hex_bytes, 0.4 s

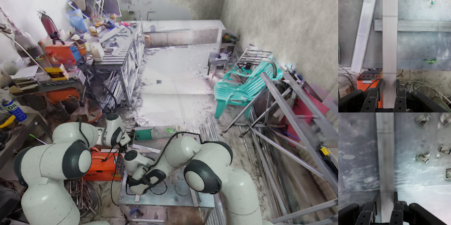R -213 1089 409, -1 100 -7, 100 1 -3, 26. L -328 1016 636, 0 100 0, -2 0 -100, 26. Camera 1107, -1 71 70, 100 2 0

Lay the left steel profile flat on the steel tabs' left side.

7FF8018008168088087FE800800800800800800FF5
